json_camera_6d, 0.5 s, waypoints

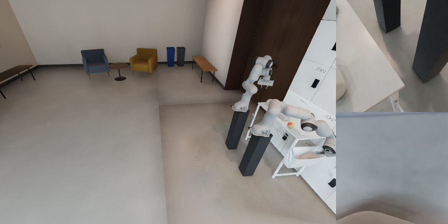R 1722 480 1809, -12 30 95, 99 -3 14, 6. L 1436 -365 2325, -16 97 17, -89 -22 40, 39. Camera 1206, 0 -83 -56
{"right": {"position": [1.722, 0.480, 1.809], "rotation": [-0.070, -0.954, 0.292, 0.990, -0.030, 0.140], "gripper": 0.006}, "left": {"position": [1.436, -0.365, 2.325], "rotation": [-0.430, 0.090, -0.898, -0.888, -0.218, 0.404], "gripper": 0.039}}

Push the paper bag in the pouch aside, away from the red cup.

{"right": {"position": [1.736, 0.490, 1.809], "rotation": [-0.068, -0.953, 0.295, 0.978, -0.122, -0.170], "gripper": 0.007}, "left": {"position": [1.436, -0.366, 2.325], "rotation": [-0.432, 0.092, -0.897, -0.888, -0.218, 0.405], "gripper": 0.041}}
